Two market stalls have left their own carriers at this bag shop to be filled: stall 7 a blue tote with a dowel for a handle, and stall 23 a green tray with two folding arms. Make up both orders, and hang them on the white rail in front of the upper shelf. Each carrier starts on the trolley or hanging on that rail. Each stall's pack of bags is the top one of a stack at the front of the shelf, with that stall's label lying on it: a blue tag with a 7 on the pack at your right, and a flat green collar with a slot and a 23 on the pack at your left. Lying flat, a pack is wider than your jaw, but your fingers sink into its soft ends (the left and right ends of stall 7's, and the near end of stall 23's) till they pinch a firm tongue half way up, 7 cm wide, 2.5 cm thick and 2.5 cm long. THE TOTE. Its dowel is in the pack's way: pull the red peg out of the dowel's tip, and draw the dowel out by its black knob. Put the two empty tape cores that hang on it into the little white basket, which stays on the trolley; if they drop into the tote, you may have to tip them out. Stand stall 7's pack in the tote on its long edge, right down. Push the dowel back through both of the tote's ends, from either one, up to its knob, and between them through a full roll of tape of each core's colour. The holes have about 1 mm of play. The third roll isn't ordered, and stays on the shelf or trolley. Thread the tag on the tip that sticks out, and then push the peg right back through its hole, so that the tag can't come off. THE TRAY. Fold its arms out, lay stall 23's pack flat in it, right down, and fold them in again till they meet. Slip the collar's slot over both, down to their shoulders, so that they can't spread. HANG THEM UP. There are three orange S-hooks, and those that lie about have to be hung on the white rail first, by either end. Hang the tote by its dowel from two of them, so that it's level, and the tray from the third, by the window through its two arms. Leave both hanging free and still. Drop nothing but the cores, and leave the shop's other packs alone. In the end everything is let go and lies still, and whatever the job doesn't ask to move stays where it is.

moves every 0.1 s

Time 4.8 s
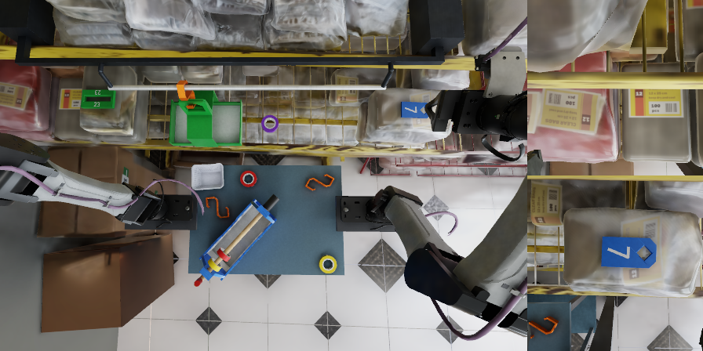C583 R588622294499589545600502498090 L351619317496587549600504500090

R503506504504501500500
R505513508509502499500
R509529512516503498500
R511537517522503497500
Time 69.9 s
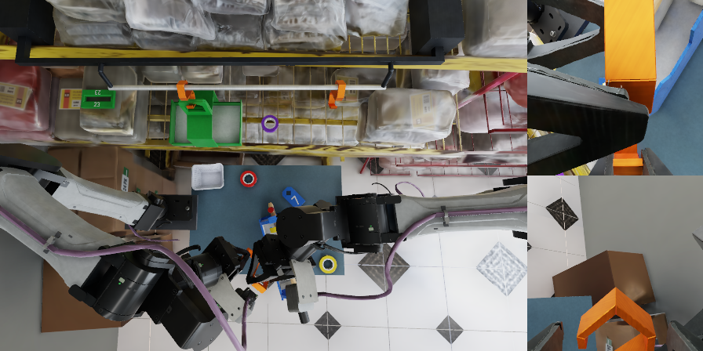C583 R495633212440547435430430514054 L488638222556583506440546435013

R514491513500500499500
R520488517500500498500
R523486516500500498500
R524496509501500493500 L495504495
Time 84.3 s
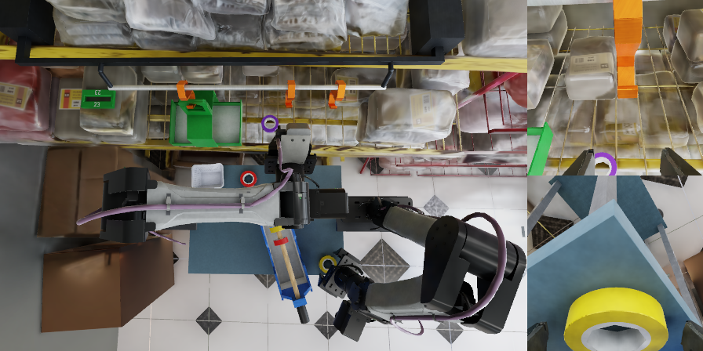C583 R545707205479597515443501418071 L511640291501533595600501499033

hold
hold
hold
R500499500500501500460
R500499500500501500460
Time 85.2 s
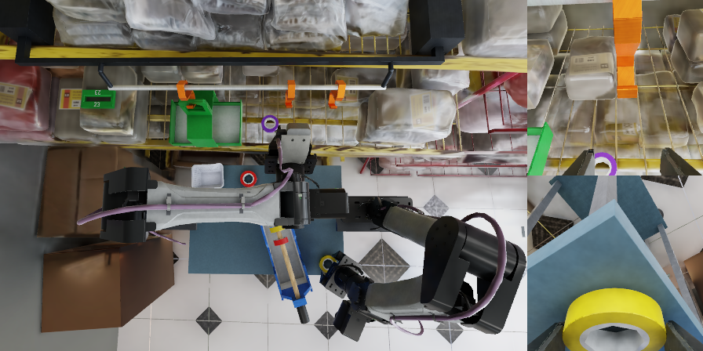C583 R545707205479597515443501418051 L511640291501533595600501499033

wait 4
R502488506503500499490 L492511492484503503500
R504477512505500497490 L484522484469506506500
R502457519508505496490 L466521475452511508500
R498443524510509496490 L449515467441515509500
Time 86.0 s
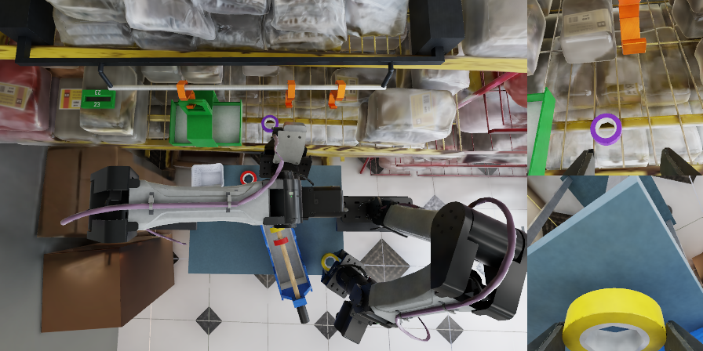C583 R545699208481596519441504419051 L507645287504557582600504492033

R488434525509514498490 L434507465436519506500
R482432527507518499490 L428505459434523504500
R474432528505521503490 L426507460445523501500
R470432528503522506490 L428505462455521498500
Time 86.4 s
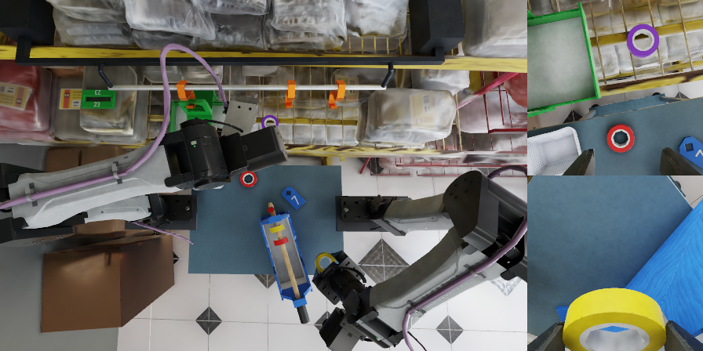C583 R536678212484596523426503433051 L483642282511591539598496480033

R462436527502523508490 L445506464467518497500
R455440526500523510490 L461504468475516496500
R445452524499522511490 L482505474483513496500
R438462522499521512490 L493505481489510497500
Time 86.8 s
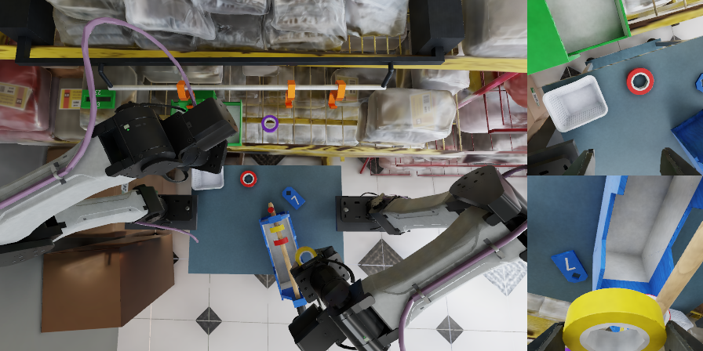C583 R519659219480595524411492456051 L470642276516597516595490472034

R432479521500518509490 L499504488493506498500
R428491519501515508490 L500503492496504498500
R429506519501512506490 L500502494497502498500
R429515518501510505490 L500502495497502498500
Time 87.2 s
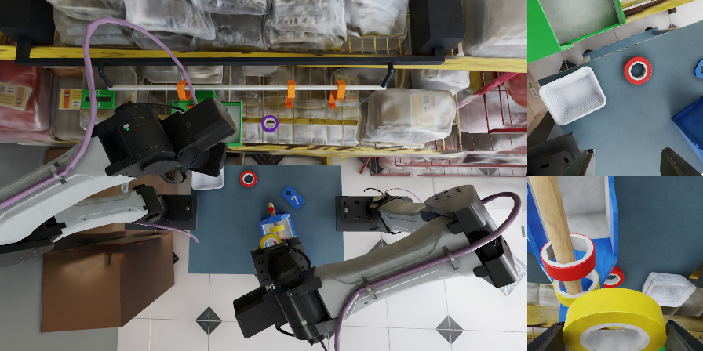C583 R499658227481594528404489475051 L470643274516598512594488468034

R436528522500510502490 L500501497498501498500
R440537525500510500490
R452548530499512498490
R460554532497513496490
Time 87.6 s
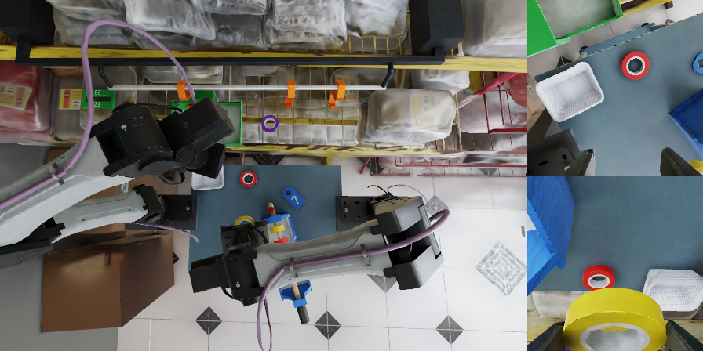C583 R484672238492594532401495490051 L470643273517598510594487468034

R469559534495516496490
R472561535494519497490
R475559529495519500490
R477556524495518502490
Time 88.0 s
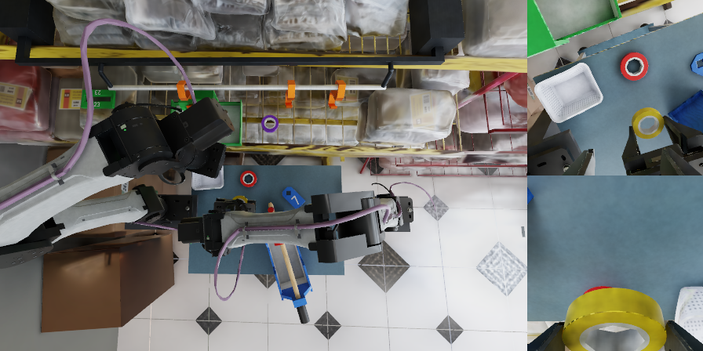C583 R479692251507595529401504510051 L470643274518598510594486468034

R481547511496512504490
R484539503497507505490
R486529497498503505490
R490524496499502504490
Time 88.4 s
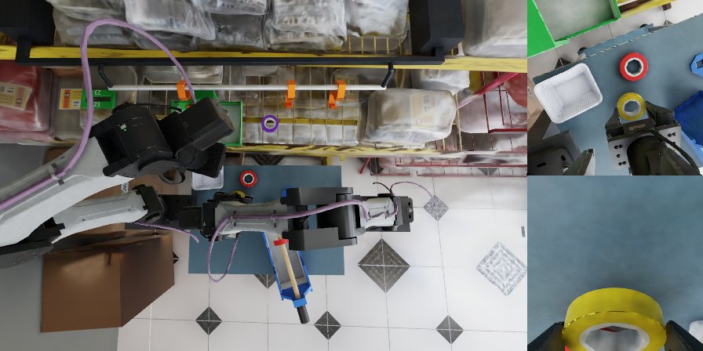C583 R476703254507596527402503517051 L470643274518598510594486468034

R494518496
R497513497
R499510497
R500509497
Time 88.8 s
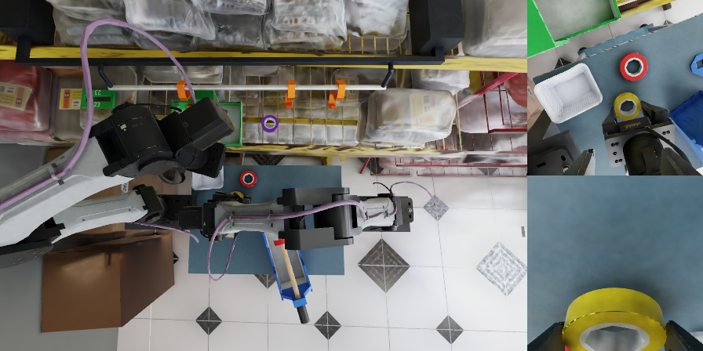C583 R475705254506596527402501518051 L470643274518598510594486468034

R501509497
R501509497
R501508498
R501505499
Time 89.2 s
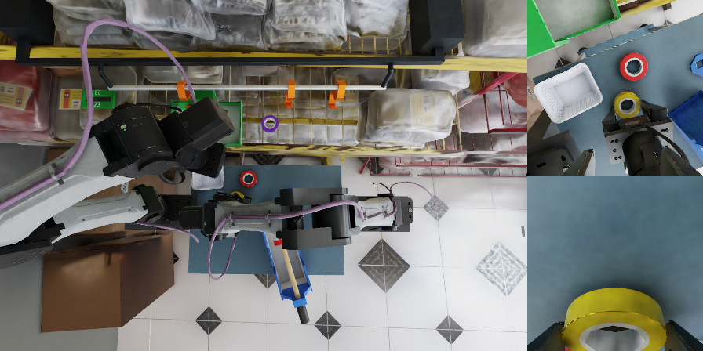C583 R475706254506596527402501519051 L470643274518598510594486468034

R500502499
hold
hold
hold
hold
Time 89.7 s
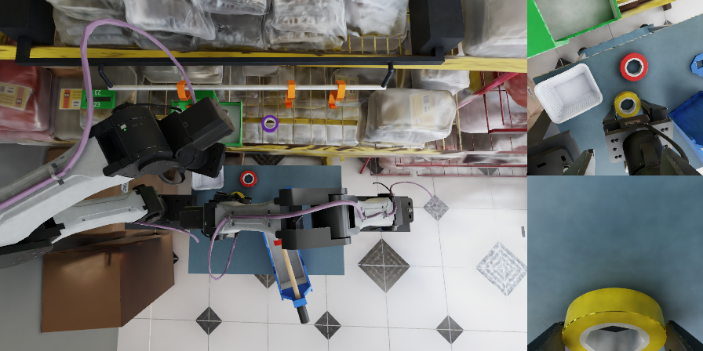C583 R475707254506596527402501519051 L470643274518598511594486468034

R500499499500499500517
R500499499500500500517
R500499499500500500515
R500500499
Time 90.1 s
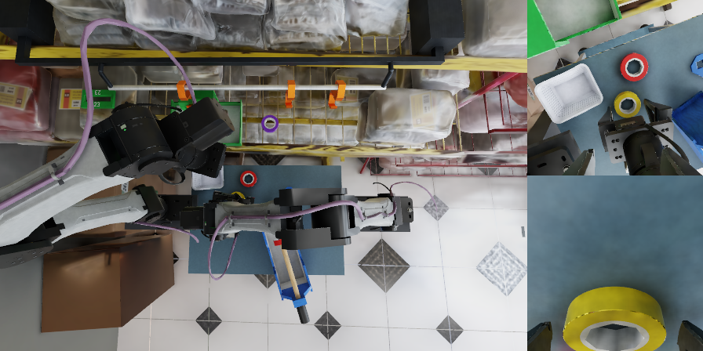C583 R475707254506596527402501519066 L470643274518598511594486468034

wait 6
R501488500
R502477499
R501460499500499500500
R498445499
R498426505505496506500
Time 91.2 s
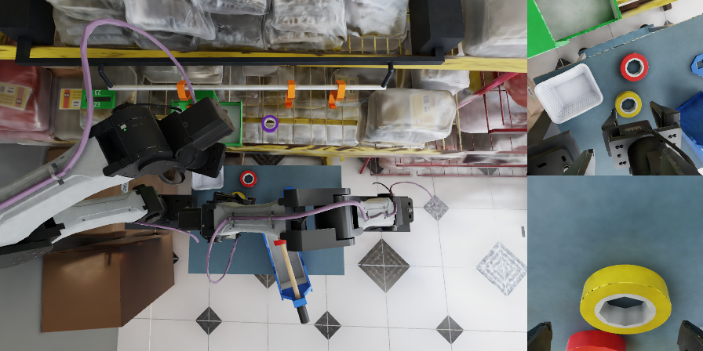C583 R477700253508596527402503519066 L470643274518598511594486468034

R503416512509493509500
R518412515510496510500
R531413518509500511500
R548424519503509511500
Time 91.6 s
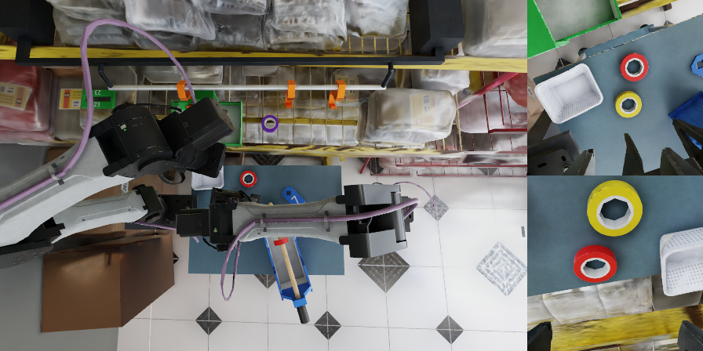C583 R480675255495595532402490516066 L470643274518598511594486468034

R558432519498517512500
R568446520489527512500 L509504492492496499500
R573456521482533512500 L518507485484492498500
R578469520476537511500 L535512472470484498500
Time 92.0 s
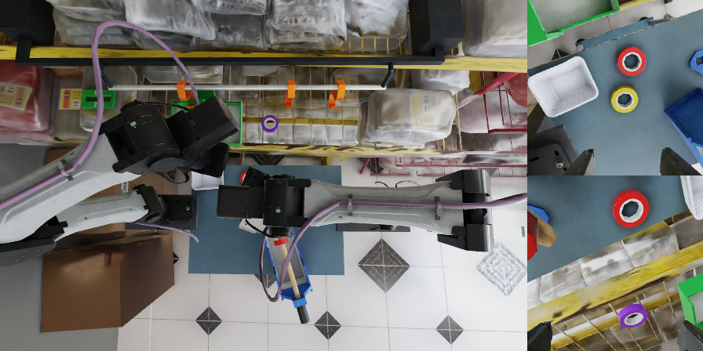C583 R501657262490596525412480542066 L472645272516599504595486473034

R579476517472538511500 L549513462459478498500
R579483513470540512500 L558513457454473500500
R577486510469541513500 L561512455452472503500
R572490506471544514500 L557510458456473505500
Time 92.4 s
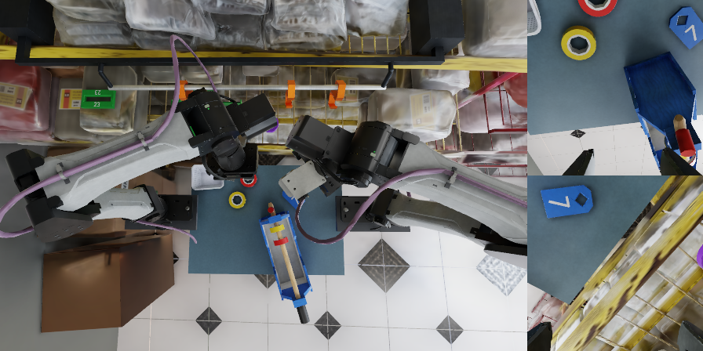C583 R528652272484599505445486582066 L487653263513594467599488504034

R565493503473546515500 L552507462460475506500
R556497499476548515500 L540502469468480505500
R549499499478550515500 L532498474474485503500
R542501499480551513500 L522493481483490501500
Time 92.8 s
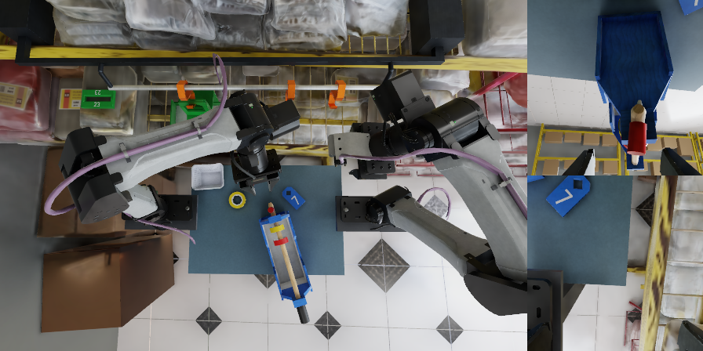C583 R550651276471596497503504600066 L497658256515582445597499525034

R539502502481553512500 L514491486489494500500
R536504502481553511500 L510490490493497499500
R536505504481554510500 L507491492494498499500
R535507503481554512500 L506492493495499499500
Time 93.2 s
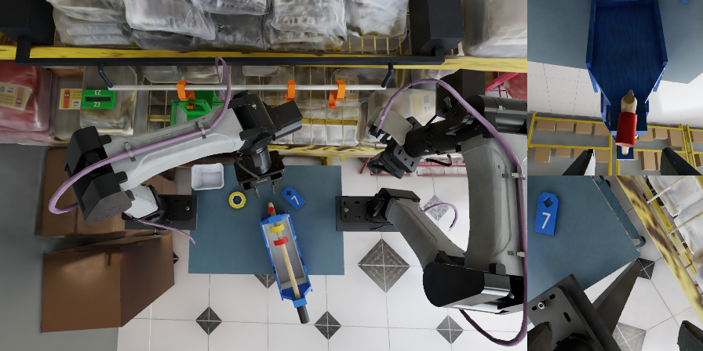C583 R565653279462592500560524576066 L499657254517580442596500528034

R536508504481554514500 L505493493495499499500
R536508505484554519500 L504495494496500500500
R536508507487554522500 L501497495
R537507509494553527500 L499499497
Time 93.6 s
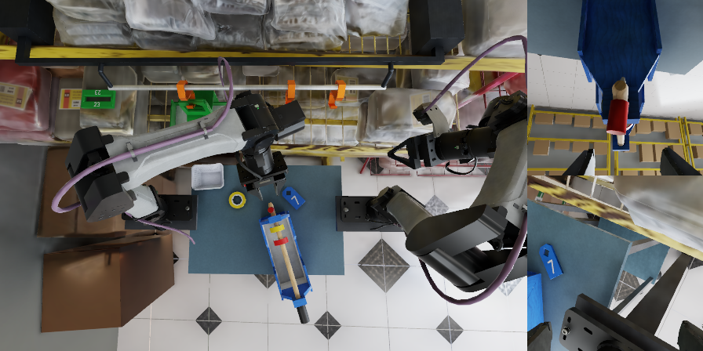C583 R580657281449585512585548522066 L501656253518577439596500529034

R537505513500553529500 L498499498
R541503517509552531500 L498500499
R546502521516552531500
R551501522521552531500
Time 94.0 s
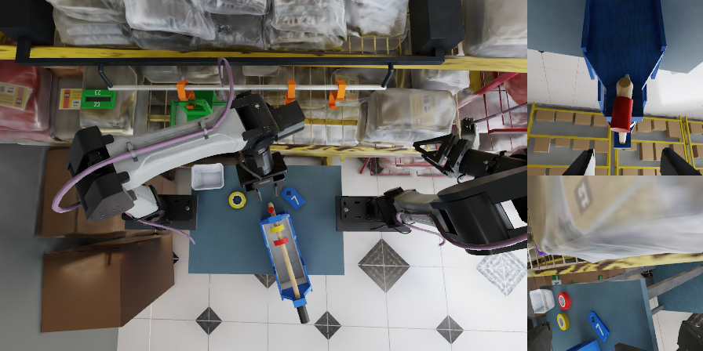C583 R595661283440565547563574477067 L500656253517577439596501529034

R555500523524552529500
R551502521523548527500
R547503518520543526500
R537502514516534520500
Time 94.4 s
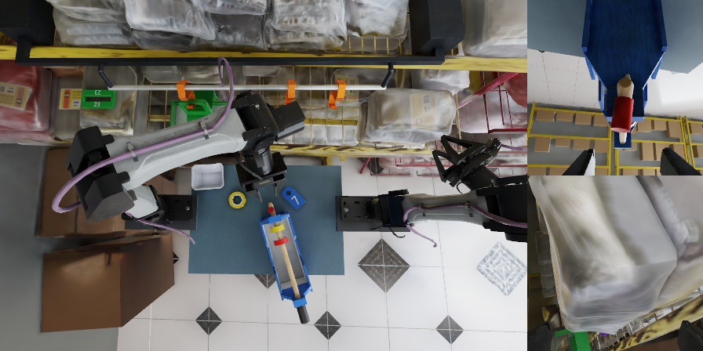C583 R609664287455537582522593470067 L500656253517577439596501529034

R530499511513527515500
R520495507510518508500
R513494505507511504500
R508495502505507501500
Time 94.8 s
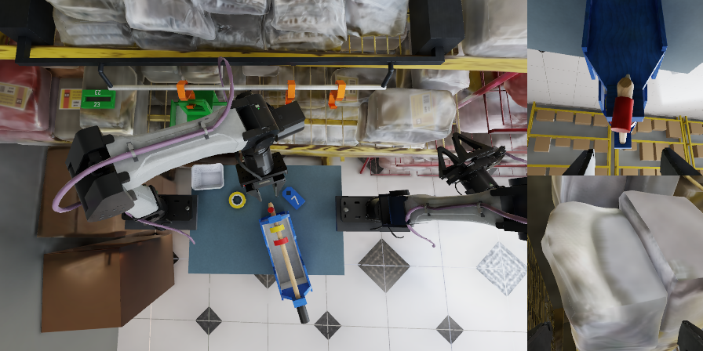C583 R614665289466526590509596475067 L500656253517577439596501529034

R505495501503505500500
R503496500502504500500
R502496500502503500500
R502496500
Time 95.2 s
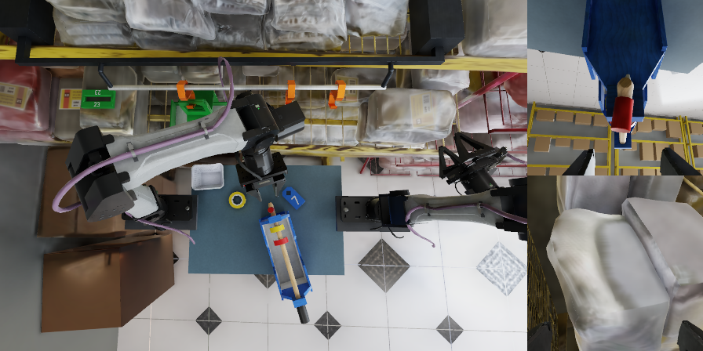C583 R615664290468525592508597476067 L500656253517577439596501529034

R501497500
R500497500
R500498500
hold
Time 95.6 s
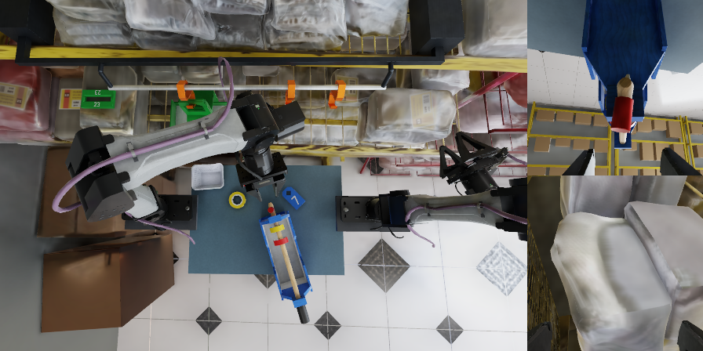C583 R615664290469524592507597477067 L500656253517577439596501529034

hold
hold
hold
hold
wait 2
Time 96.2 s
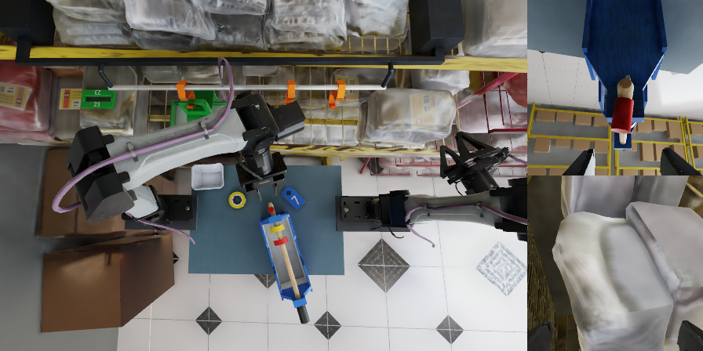C583 R615664290469524592508597477067 L500656253517577439596501529034

L500500497502500493500
L501501494504500486500
L500505488504500484500
L503504485504499484500
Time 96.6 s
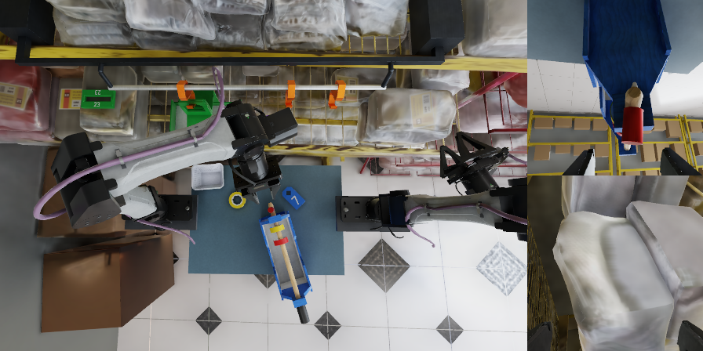C583 R615664290469524592508597477067 L498658250522578441596493527034

L510508484502499488500
L513513484500499492500
L514513487499498494500
L511511489498498495500
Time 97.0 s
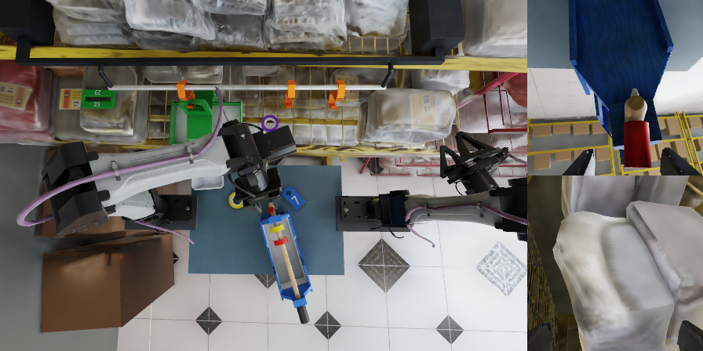C583 R615664290469524592508597477067 L500663245526578443596487526034

L508506493498498496500
L506502496498498497500
L504500497498498497500
L501500497498499498500
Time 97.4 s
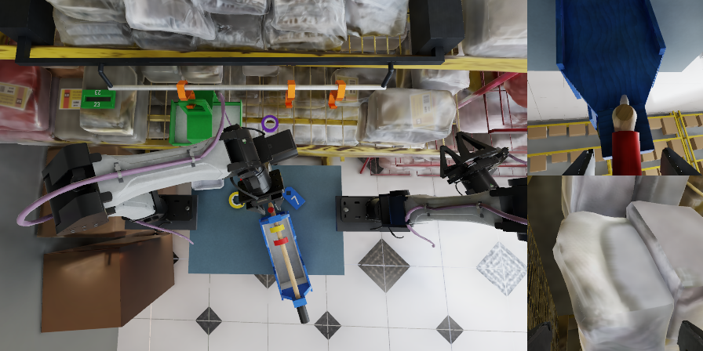C583 R615664290469524592508597477067 L502664245528577443595485527034

L500500497
L499500497
L500499497
L500499498
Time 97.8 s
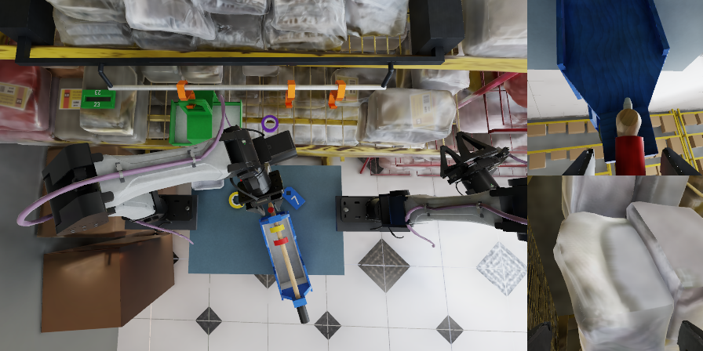C583 R615664290469524592508597477067 L502664244529576442595486528034

L501497499
L500498500
L500498500
hold
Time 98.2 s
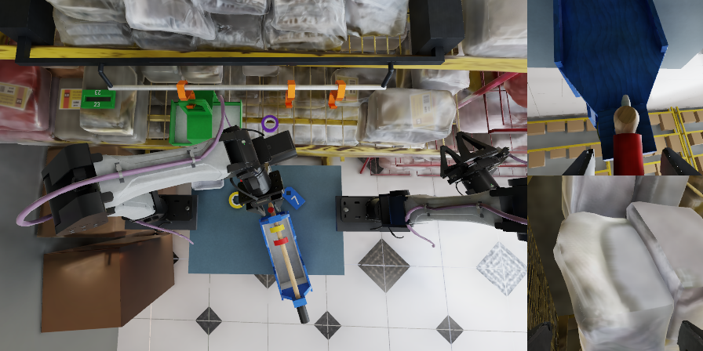C583 R615664290469524592508597477067 L502664244529576442595485528034

hold
hold
hold
hold
L499500500500500500466
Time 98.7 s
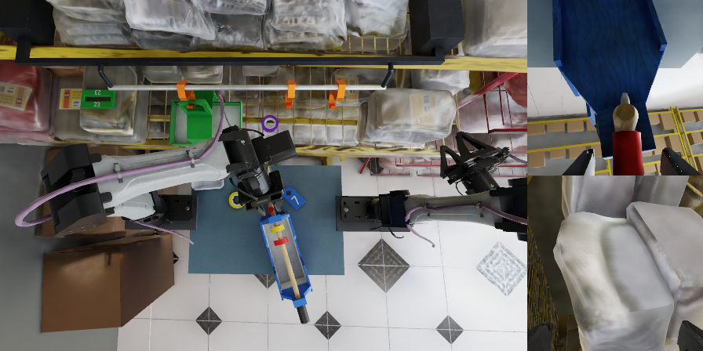C583 R615664290469524592508597477067 L502664244529576442595485528024

L499500500500500500466
L499500500500500500486
L500500501500500500488
L500501500500500500488
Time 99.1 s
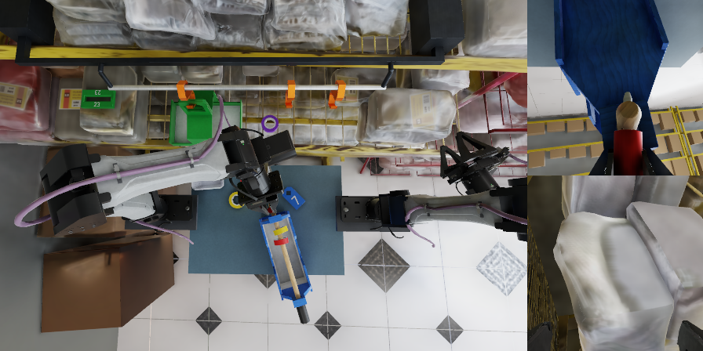C583 R615664290469524592508597477067 L502663244530576442595485528013

L500501500500500500488
hold
hold
hold
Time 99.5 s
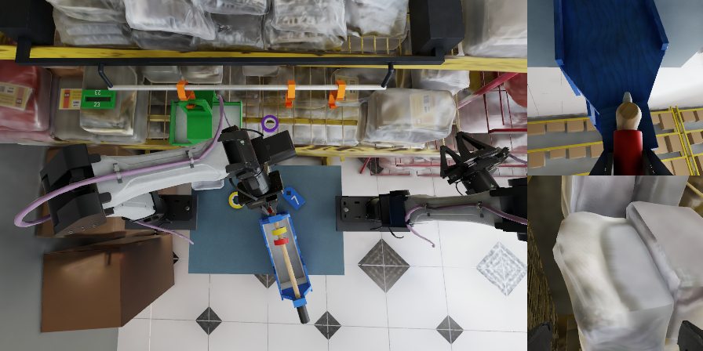C583 R615664290469524592508597477067 L502664244530576442595484528013

hold
hold
hold
hold
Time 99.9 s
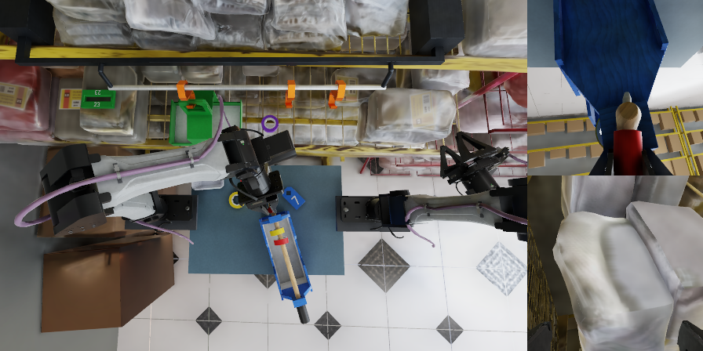C583 R615664290469524592508597477067 L502664244530576442595484528013

hold
hold
hold
hold
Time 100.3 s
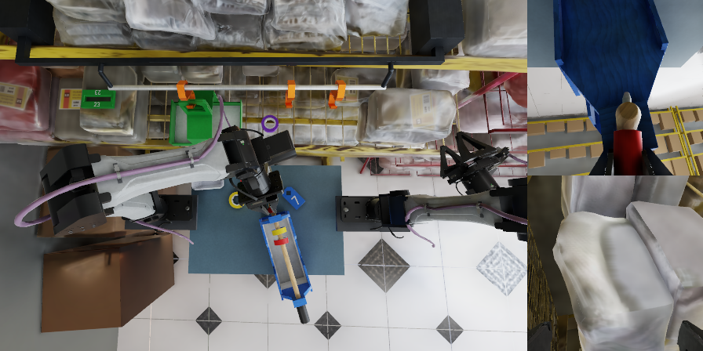C583 R615664290469524592508597477067 L502664244530576442595484528013

hold
hold
hold
hold
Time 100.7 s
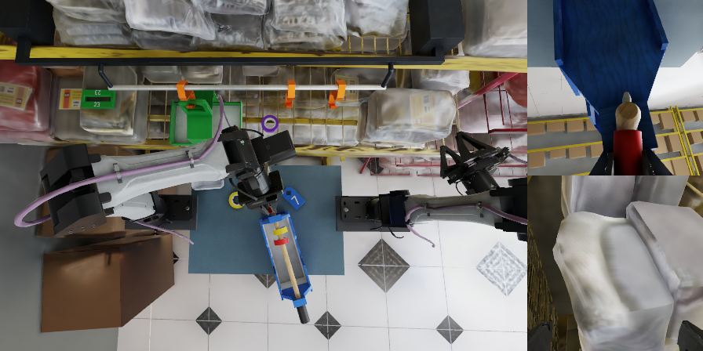C583 R615664290469524592508597477067 L502664244530576442595484528013

hold
hold
hold
hold
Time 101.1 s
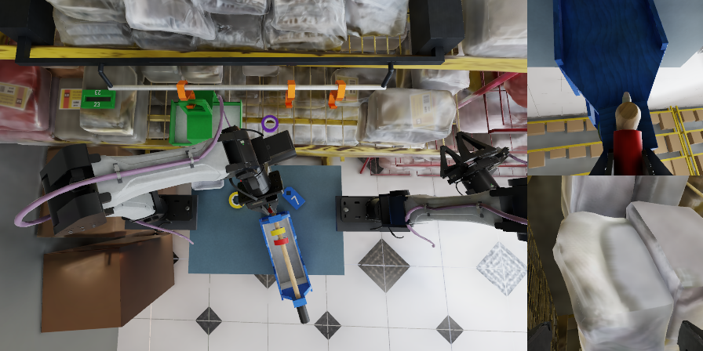C583 R615664290469524592508597477067 L502664244530576442595484528013

hold
hold
hold
hold
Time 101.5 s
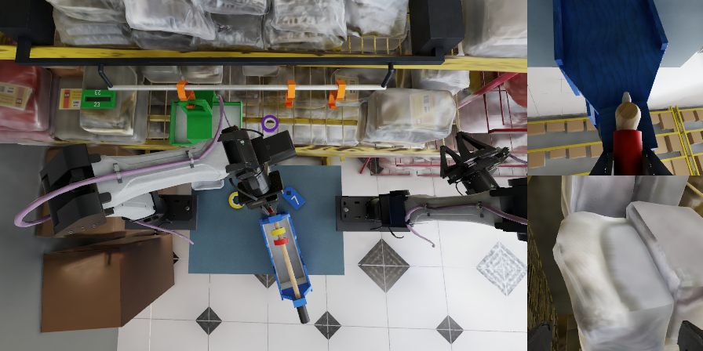C583 R615664290469524592508597477067 L502664244530576442595484528013

hold
hold
hold
hold
